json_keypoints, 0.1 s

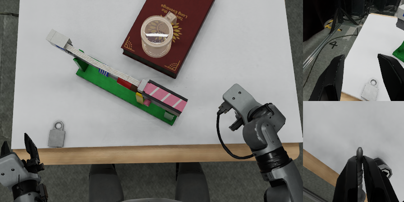R 241 -247 68, 19 12 -97, 66 -75 4, 7. L 186 279 208, 88 32 -35, 34 -94 -1, 42. Camera 125 -11 952, 18 -1 -98, -4 -100 0
{"right": {"points": [217.8, -261.1, 184.9, 231.9, -236.8, 67.4, 250.0, -257.3, 68.6]}, "left": {"points": [80.6, 239.8, 249.4, 196.6, 249.8, 207.3, 175.6, 307.6, 207.9]}}

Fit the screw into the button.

{"right": {"points": [200.8, -278.5, 203.4, 241.1, -247.8, 94.1, 253.3, -263.5, 96.1]}, "left": {"points": [80.7, 239.7, 249.4, 196.7, 249.9, 207.2, 175.5, 307.7, 207.8]}}
